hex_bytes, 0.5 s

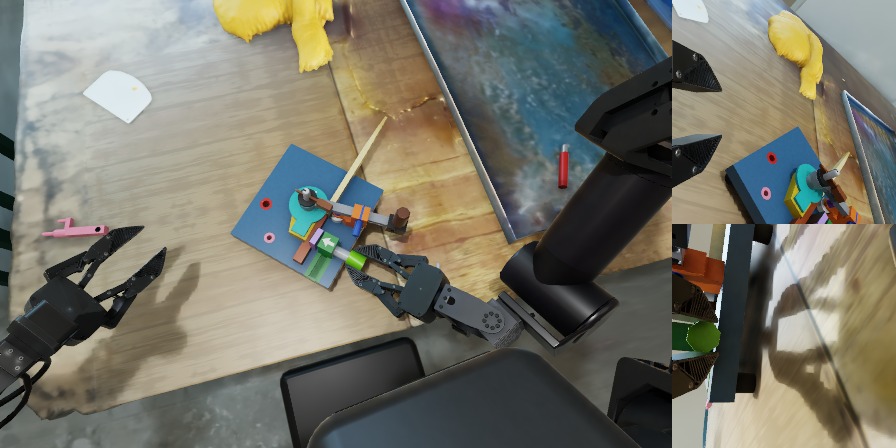R 39 642 143, -75 46 48, -48 11 -87, 27. L -287 538 147, 38 49 79, 63 49 -61, 40. Camera 709, 0 95 32, 100 0 0

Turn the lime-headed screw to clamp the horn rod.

7FA7F2800691804AD3FFF8008008008008008009C4
